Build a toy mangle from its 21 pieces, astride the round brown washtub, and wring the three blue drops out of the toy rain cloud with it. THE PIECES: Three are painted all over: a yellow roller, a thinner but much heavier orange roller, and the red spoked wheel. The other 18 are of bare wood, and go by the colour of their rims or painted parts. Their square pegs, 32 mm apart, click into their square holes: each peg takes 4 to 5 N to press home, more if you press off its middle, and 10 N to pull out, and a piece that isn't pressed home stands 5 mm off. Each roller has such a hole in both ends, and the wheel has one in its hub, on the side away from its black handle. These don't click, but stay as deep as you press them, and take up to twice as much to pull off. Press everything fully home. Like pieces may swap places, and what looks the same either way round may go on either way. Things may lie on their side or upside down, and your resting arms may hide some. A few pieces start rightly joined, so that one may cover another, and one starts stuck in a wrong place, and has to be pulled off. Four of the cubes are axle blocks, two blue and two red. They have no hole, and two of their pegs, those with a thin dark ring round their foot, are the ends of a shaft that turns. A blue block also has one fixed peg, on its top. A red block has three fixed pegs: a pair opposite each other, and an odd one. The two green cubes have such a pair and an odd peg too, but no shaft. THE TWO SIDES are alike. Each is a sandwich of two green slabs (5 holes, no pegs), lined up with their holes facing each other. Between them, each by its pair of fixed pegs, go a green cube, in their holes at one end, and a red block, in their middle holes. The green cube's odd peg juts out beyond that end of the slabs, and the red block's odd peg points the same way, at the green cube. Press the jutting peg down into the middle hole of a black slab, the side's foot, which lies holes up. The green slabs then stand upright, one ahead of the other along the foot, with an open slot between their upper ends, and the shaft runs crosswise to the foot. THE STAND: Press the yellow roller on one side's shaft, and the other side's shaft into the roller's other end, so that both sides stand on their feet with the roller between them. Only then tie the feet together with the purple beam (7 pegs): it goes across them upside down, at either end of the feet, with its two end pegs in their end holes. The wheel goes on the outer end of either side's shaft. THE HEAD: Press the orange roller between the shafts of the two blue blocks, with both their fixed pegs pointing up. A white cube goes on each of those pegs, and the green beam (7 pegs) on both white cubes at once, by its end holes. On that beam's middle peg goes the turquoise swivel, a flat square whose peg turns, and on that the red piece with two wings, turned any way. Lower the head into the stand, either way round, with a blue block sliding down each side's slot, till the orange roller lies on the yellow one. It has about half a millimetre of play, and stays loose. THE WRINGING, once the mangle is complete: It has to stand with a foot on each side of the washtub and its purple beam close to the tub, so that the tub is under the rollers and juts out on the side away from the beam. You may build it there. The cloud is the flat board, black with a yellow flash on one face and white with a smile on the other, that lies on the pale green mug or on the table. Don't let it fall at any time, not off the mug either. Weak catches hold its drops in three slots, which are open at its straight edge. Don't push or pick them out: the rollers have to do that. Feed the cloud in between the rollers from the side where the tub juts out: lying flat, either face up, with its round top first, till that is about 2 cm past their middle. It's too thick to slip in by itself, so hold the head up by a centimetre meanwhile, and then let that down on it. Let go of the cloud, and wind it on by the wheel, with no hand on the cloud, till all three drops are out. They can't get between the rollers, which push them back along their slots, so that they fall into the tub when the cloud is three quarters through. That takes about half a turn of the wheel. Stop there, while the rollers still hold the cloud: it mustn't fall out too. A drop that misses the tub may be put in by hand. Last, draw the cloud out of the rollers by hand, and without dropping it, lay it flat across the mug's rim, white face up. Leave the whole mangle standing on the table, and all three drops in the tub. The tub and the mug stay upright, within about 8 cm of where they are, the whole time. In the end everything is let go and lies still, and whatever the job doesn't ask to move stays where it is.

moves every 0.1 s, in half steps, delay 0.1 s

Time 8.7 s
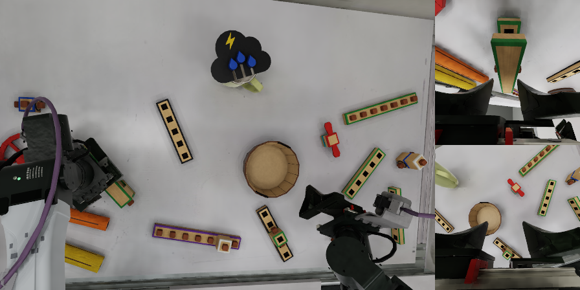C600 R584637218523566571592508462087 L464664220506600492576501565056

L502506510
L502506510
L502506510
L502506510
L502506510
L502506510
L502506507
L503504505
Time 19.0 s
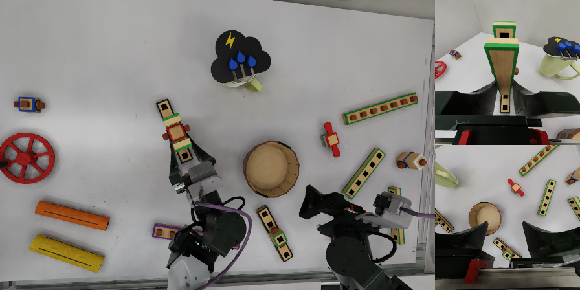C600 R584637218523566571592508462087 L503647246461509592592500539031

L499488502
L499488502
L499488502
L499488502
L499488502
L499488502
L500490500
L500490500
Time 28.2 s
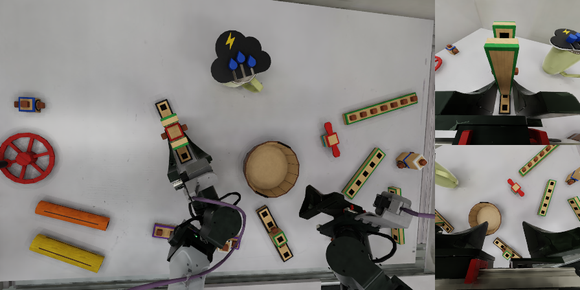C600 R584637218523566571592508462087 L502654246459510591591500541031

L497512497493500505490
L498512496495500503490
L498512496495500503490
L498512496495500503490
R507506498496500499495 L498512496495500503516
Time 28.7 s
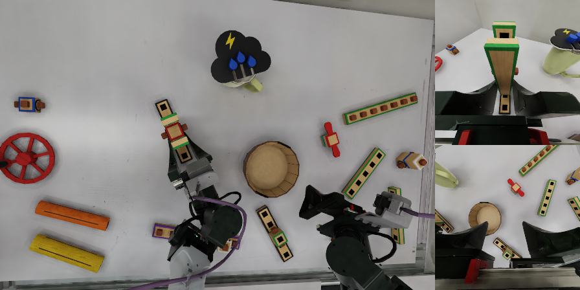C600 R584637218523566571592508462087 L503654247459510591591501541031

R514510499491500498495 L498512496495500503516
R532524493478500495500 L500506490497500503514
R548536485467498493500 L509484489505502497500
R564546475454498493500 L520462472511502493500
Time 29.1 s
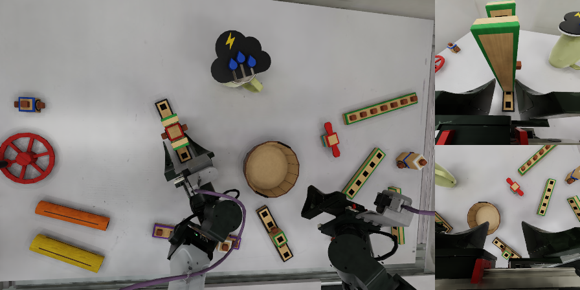C600 R586638217524568569592506461083 L501659245459514590591508540046

R566550466445496494500 L528452456511502493500
R564548457442494499500 L532428446512500492500
R559542450439494502500 L532408446515496489500
R554532443438494509500 L520402457516494487500
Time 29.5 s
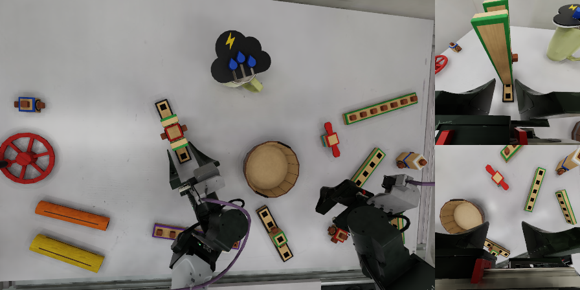C600 R598645214528582550591494459083 L505657240461516591592511537046

R549526437440494513500 L509412464515492489500
R543522432441496519500 L500434474512492492500
R538518428441496521500 L502446481512492492500
R530512426442498527500 L505454488513494490500
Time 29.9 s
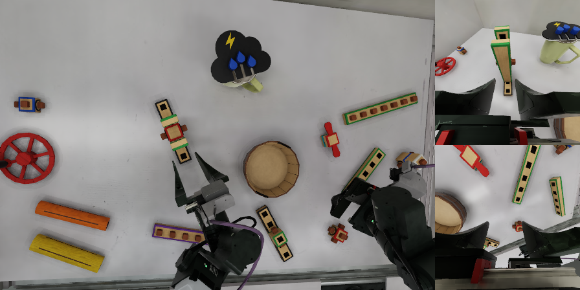C600 R607650207524593526590488459083 L507648235461515591592510538046

R525508425443500531500 L508454491515494489500
R518502424445502535500 L509452495517496486500
R512498425448504538500 L510450498517496486500
R503500427451506540500 L510450500518496484500
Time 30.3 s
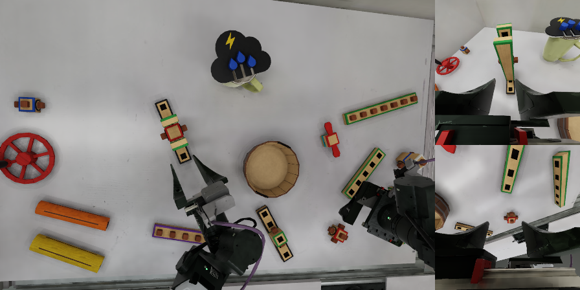C600 R614653198513599502590489458083 L506648234460516590591513538046

R497504428455508543500 L510452500518496484500
R489518437464506538500 L512452502518496484500
R486528445472502528500 L512450502520496482500
R482536449477500522500 L512450502520496482500
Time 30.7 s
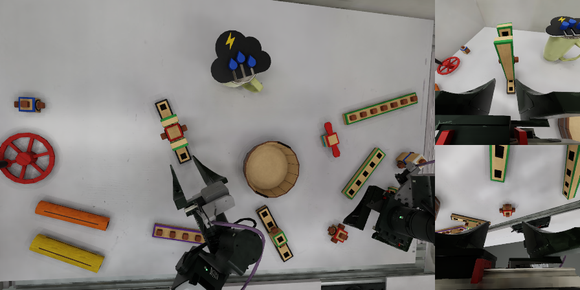C600 R616654191497599486589496454083 L506648234460516590591514538046

R482532462483500517500 L513448503521496484500
R486524476490500515500 L513448503521496484500
R490522484493502512500 L513448503521496484500
R490520487494500511500 L513448503521496484500
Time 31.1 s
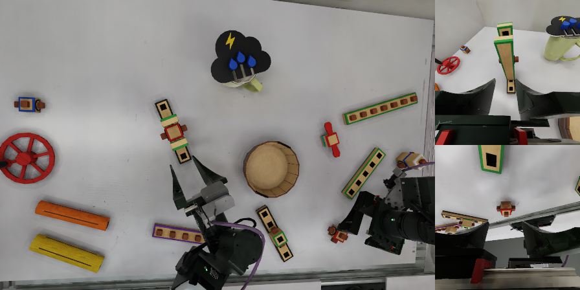C600 R615658187492598479589498454083 L506648233460517590591514539046

R490522487494500508500 L513448503521496484500
R491524485494500508500 L513448503521496484500
R491518485494500508500 L512452505518496484500
R491516485492500506500 L508462506516498487500
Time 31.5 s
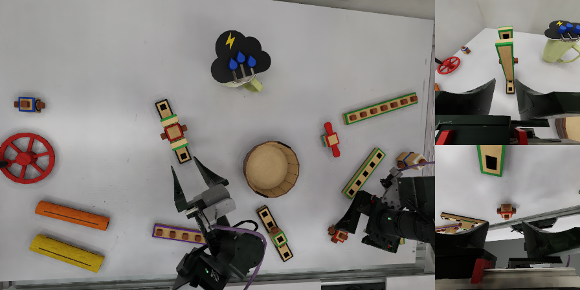C600 R614661186491598480589499454083 L506646233459515590591511539046

R490514487492500506500 L505476507510498490500
R490512487492500506500 L505488504506500492500
R491510485492500506500 L505492504504500495500
R491506485492500506500 L505494504504500495500
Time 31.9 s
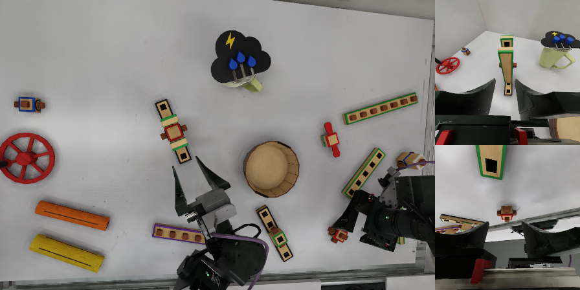C600 R614663187491598480589499454083 L507643233459512590591506541046

R493504484492500506500 L505494504504500495500
R491504482492500506500 L505494504504500495500
R491504482492500506500 L505494504504500495500
R491504482492500506500 L505494504504500495500
R491504482492500506500 L505494504504502495500
R491504482492500506500 L505494504504502495500
R493502486493500505500 L505494504
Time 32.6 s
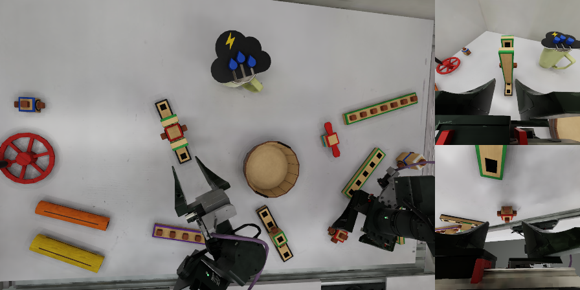C600 R614663186490597480589499454083 L507643233458512590591506541046

R493502489493500505500 L506496502
R493500489493500505500 L506496502
R493500489493500505500 L506498502
R495500491495500503500 L503498503
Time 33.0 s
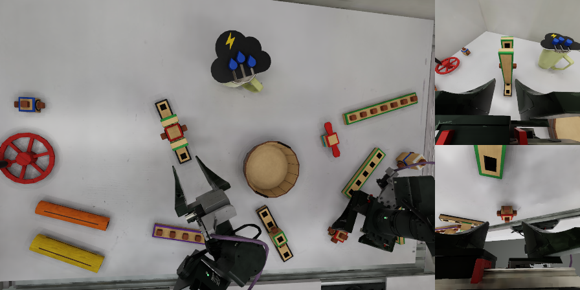C600 R614663186490597479589499454083 L507642234458511590591505541046

R495500491495500503500 L503498503
R495500491495500503500 L503498503
R495500491495500503500 L504498501
R496500489495500503500 L504498501
R495500491495500503500 L504498501
R496500489495500503500
R498500490
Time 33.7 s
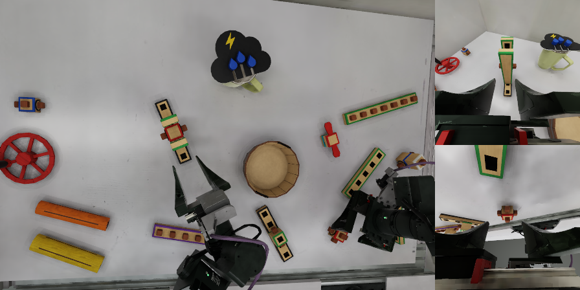C600 R614663186489597479589500454083 L507642234458511590591504541046

R498500490
R498500490
R498500490
R498500490
R499500492
R500500490
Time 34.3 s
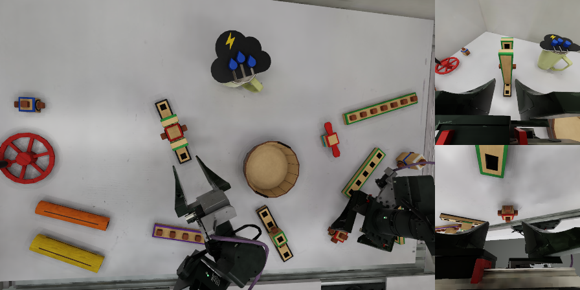C600 R613663186489597479589500454083 L507642234459511590591504541046

R501500493
R501498493
R499498494
R501498496
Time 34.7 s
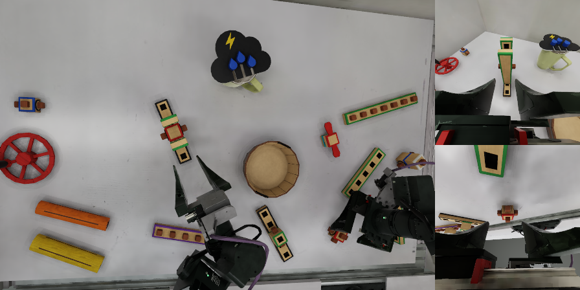C600 R613663185488597478589500454083 L507642234459511591591504541046

R502498494
R502498494
R502498494
R501498496
R501498496
R501498496
R501498496
R501498496
R501498496
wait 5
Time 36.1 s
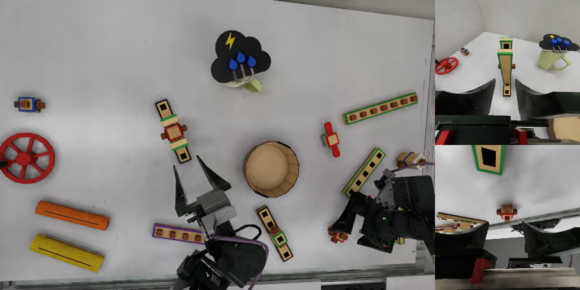C600 R613663184488596476589500454083 L507642234459511591591504541046

hold
R501506498
R501510496
R499524492
R498532493
R499532502507500501500
R498530509509500502500
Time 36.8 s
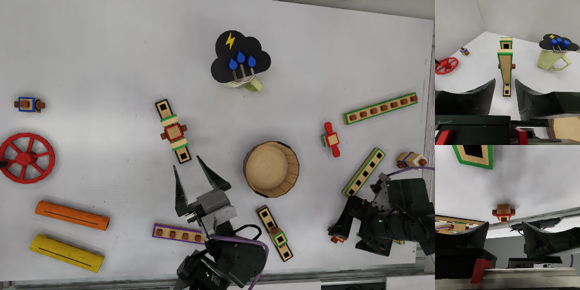C600 R613666180488595473589498454083 L507642234459511591591504541046

R497528516512500502500
R497528516510500500500
R499526514510500500500
R497520516508500499500
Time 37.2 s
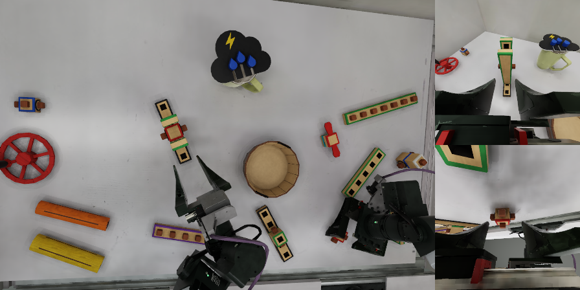C600 R613670179488596474589499454083 L507642234459511591591504541046

R497520516507500501500
R496522515507500501500
R497522513507500501500
R497518513
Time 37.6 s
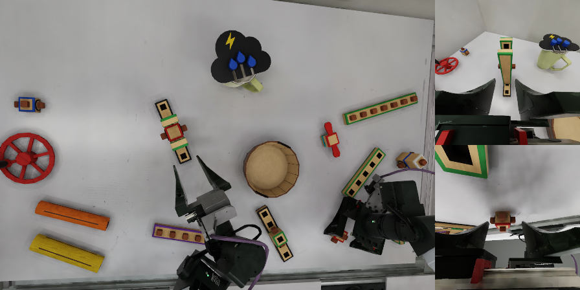C600 R613672179488596474589499454083 L507642234459511591591504541046

R497512516506500499500
R496510517506500499500
R497508516
R497506516506500499500
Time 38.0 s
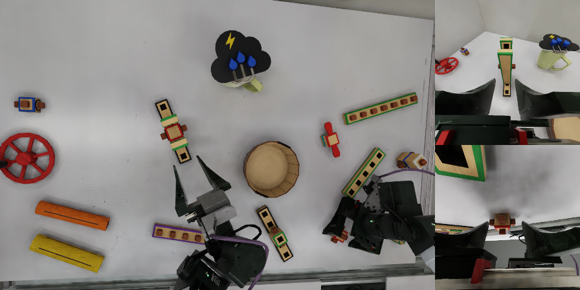C600 R613673179488596474589499454083 L507642234459511591591504541046

R497506516507500501500
R497506516507500501500
R497506516507500501500
R497506516506500499500
R499504514506500499500
R497504513
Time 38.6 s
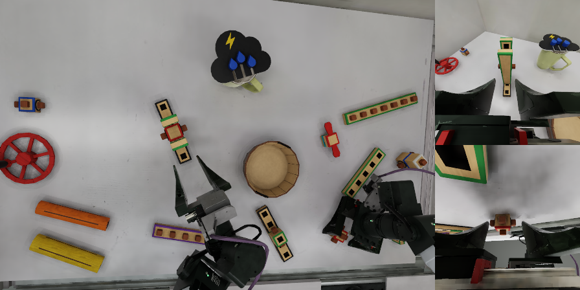C600 R613673179488596475589499454083 L507642234459511591591504541046

R498504512
R497504510
R497504510
R497504510
R497504510
R497504510
R498502509
R499502507
R501500506
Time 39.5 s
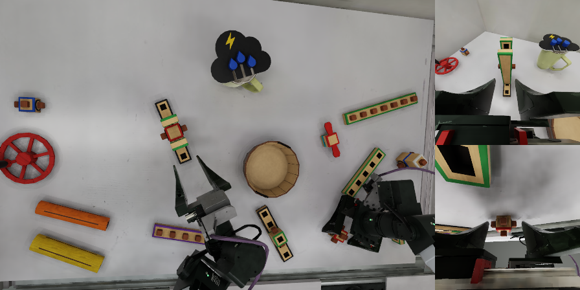C600 R613674180488596476589500454082 L507642234459511591591504541046

R499500504
R499500504
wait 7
R500498503501502498464
R500498503500502500464
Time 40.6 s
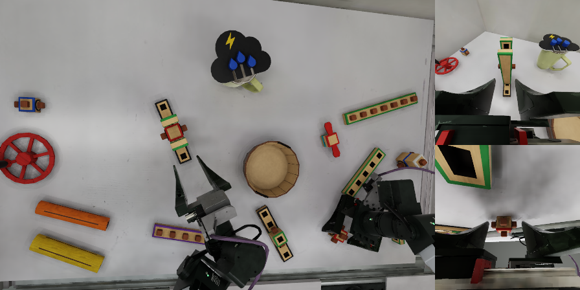C600 R613674181488596476589500454077 L507642234459511591591504541046

R500498503500502500475
R500498503503500500490
R500498503503500500489
R500498503503500500489
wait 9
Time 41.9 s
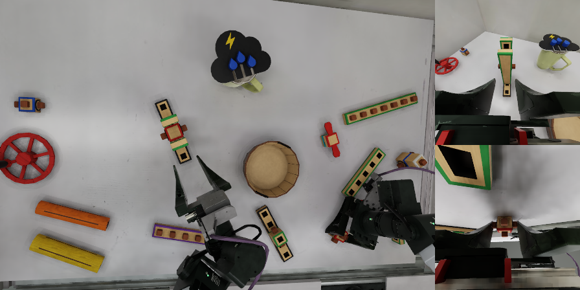C600 R613674181488596477589500454058 L507642234459511591591503541046

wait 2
R501498496
R501500496
R501486496
R501472496
R505440504501498496490
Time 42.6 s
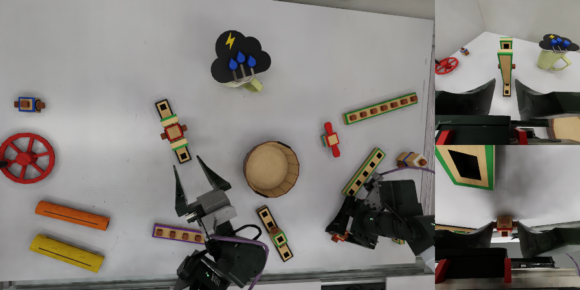C600 R613673181487597478589501454058 L507642234459511591591503541046

R507412511505496494490
R517414530517492486490
R528430538526488478490
R537458540528486469490
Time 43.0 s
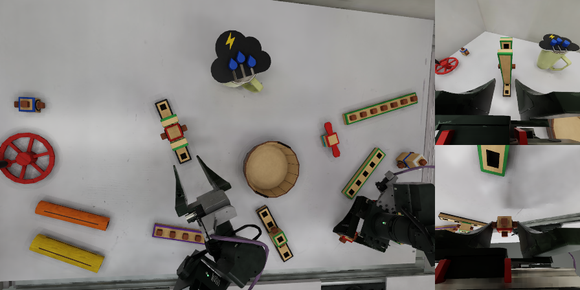C600 R613663186490599487589504455058 L507642234459511591591503541046

R542474547531486466490
R543482561538488464490
R544484575543488463490
R543484587549490462490
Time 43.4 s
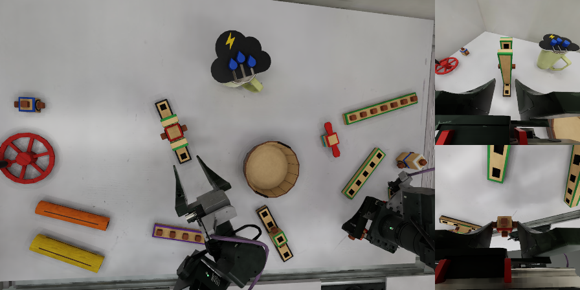C600 R617659190503600500592497460058 L507642234459511591591503541046

R541486588550490464490
R541486588552492462490
R543486587552494462490
R540484587552498462490
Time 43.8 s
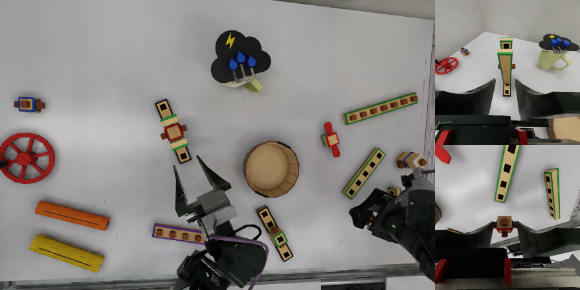C600 R621657200517596523593493463058 L507642234459511591591503541046

R540478590554500462490
R536474589556502463490
R536468589558506464490
R534462585559508466490
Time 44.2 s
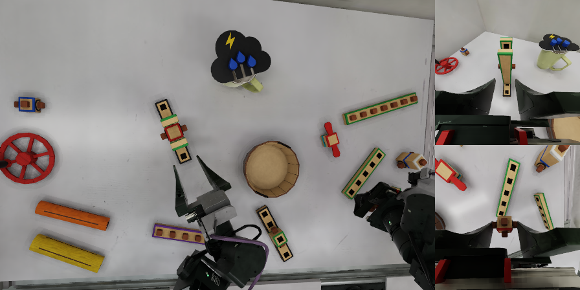C600 R624656209529586543592488462058 L507642234459511591591503541046

R532458583561512467490
R532456575562514468490
R531452572565518471490
R532454562566520474490
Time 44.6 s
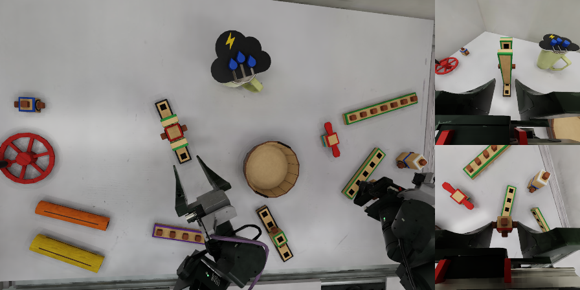C600 R626654217539569560589487457058 L507642234459511591591503541046

R531452557566524476490
R530460543566526479490
R529464534566528482490
R529484521557526484490
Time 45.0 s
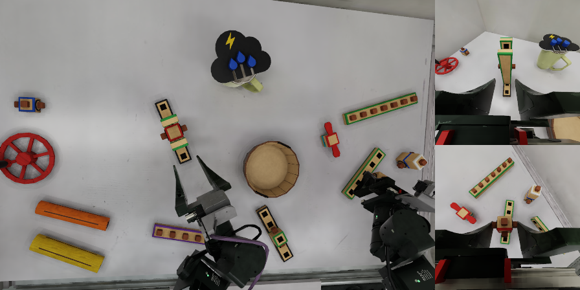C600 R628653222549549572585491448058 L507642234459511591591503541046

R526494516546522488490
R523502513535518492490
R518500510531516494490
R515498510524512496490
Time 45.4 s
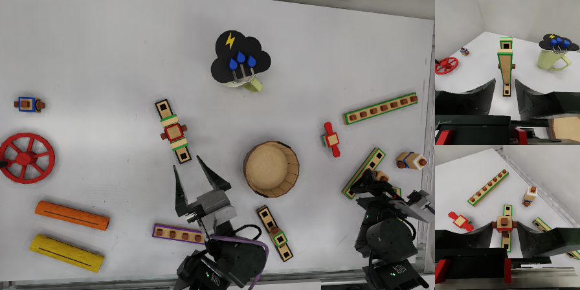C600 R631656222556535575581497441058 L507642234459511591591503541046

R512500507517510496490
R512502507512508495490
R512506505509508495490
R512508502507508495490
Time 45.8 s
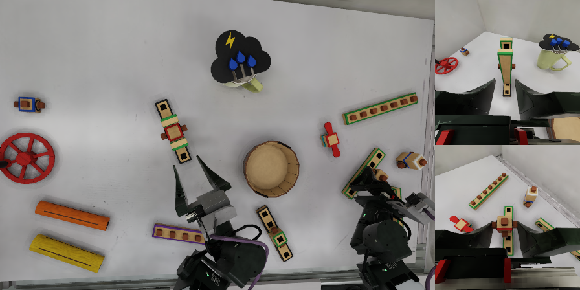C600 R631657223557530576580501440058 L507642234459511591591503541046

R512506502505508494490
R512506502505506494490
R510504500504506495490
R511504499504506495490
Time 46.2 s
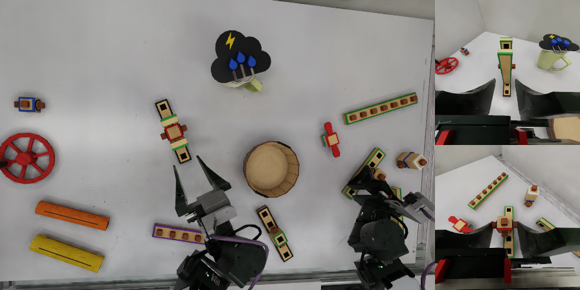C600 R631659224558529576580502439058 L507642234459511591591503541046

R511500499504506495490
R510498500504506495490
R511500499502506494490
R511502499502506494490
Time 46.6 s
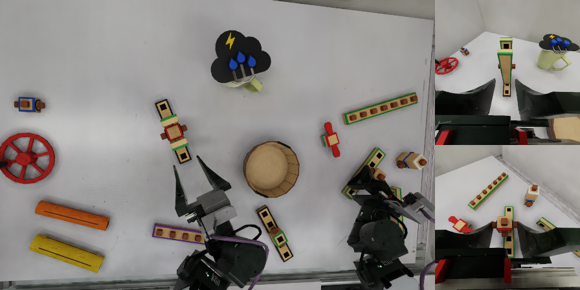C600 R631659224558529577580502439058 L507642234459511591591503541046

R511502499502506494490
R511502499501506493490
R513502497501506493490
R511502496499506494490
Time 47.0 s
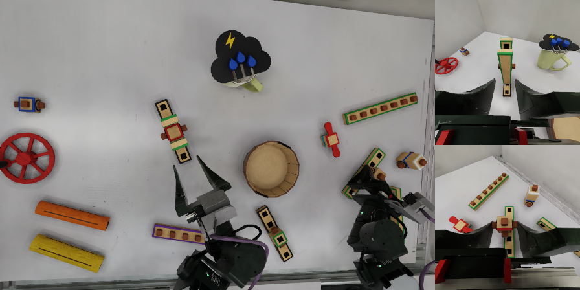C600 R631658224557528577580503440058 L507642234459511591591503541046

R511502496499506494490
R511502496499506494490
R513502497499506494490
R513502497499506494490
R511502496499506494490
R511502496499506494490
R513502497499506494490
R515502494502506494490
R519504492505506494490
R519510492507506495490
R519514495507506495490
R516514500507506495490
R514510501507506495490
